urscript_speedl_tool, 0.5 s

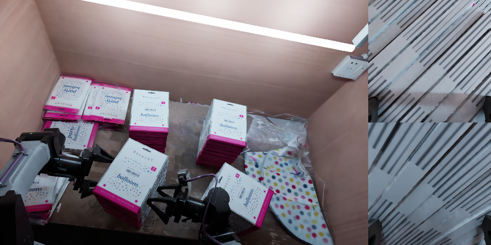R 25 694 194, -94 13 31, 30 75 59, 88. L -116 696 251, 93 38 1, 28 -71 65, 89. Camera 893, 13 83 55, 99 -15 0

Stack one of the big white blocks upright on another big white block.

speedl(in_tool([0.046, -0.043, -0.013, 0.03, 0.12, -0.06]), a=5) # right
rq_move(0) # right
speedl(in_tool([-0.045, 0.051, -0.008, -0.03, -0.02, 0.04]), a=5) # left
rq_move(1) # left
